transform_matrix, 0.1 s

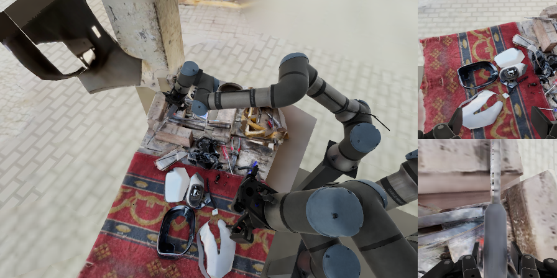R 917 -135 98, 32 21 -92, 94 4 33, 45. L 373 333 483, 49 1 -87, 2 -100 0, 88. Camera 361 503 1122, 24 -46 -85, -89 -45 0
right matrix: -0.107 0.942 0.319 0.917 0.977 0.040 0.211 -0.135 0.186 0.335 -0.924 0.098; gripper: 0.045
left matrix: 0.870 0.016 0.493 0.373 0.012 -1.000 0.010 0.333 0.493 -0.003 -0.870 0.483; gripper: 0.088

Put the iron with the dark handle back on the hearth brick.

right matrix: -0.107 0.941 0.321 0.911 0.977 0.039 0.211 -0.139 0.186 0.336 -0.923 0.117
